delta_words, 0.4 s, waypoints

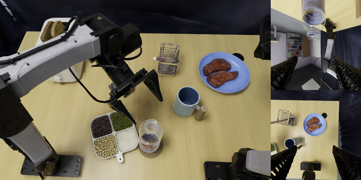R 372 411 346, 0 91 42, 100 2 -4, 94. L 17 453 204, 58 46 -67, 77 -3 64, 93. Camera 713, -2 87 50, 100 2 0

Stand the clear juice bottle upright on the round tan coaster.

R right 0 L left 2 down 7 tipnear 2 tipleft 3 open 1
